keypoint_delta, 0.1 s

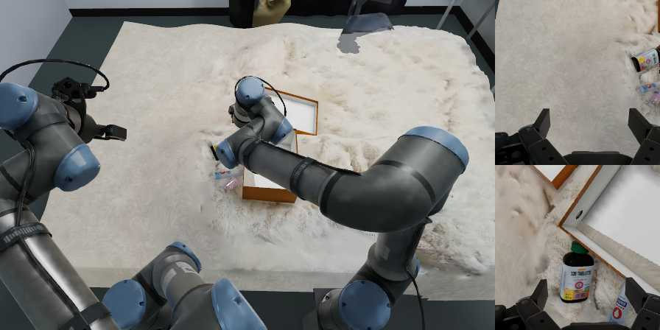R -40 819 698, -12 94 32, 55 33 -77, 87. L -387 586 486, 0 87 50, 100 0 -1, 87. Camera 1022, -2 83 56, 100 2 0

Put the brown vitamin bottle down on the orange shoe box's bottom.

R454541502508502503489501491
